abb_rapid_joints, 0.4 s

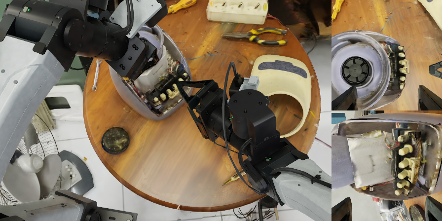R joints 39 78 27 28 -13 84, 278 40 130, 56 74 -38, -23 -30 -93, 72. L joints -10 78 80 -62 13 23, 315 132 235, 43 -31 -84, -60 -80 -1, 60. Camera 13 -3 730, 35 13 -93, 16 -98 -8
T_ROB_R: MoveAbsJ [38.6,78.1,27.0,28.3,-13.2,84.5], vmax, fine, tool0;
T_ROB_R: g_MoveTo 72.4;
T_ROB_L: MoveAbsJ [-10.4,78.2,80.1,-61.9,13.2,22.9], vmax, fine, tool0;
T_ROB_L: g_MoveTo 60.0;

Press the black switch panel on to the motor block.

Stop;
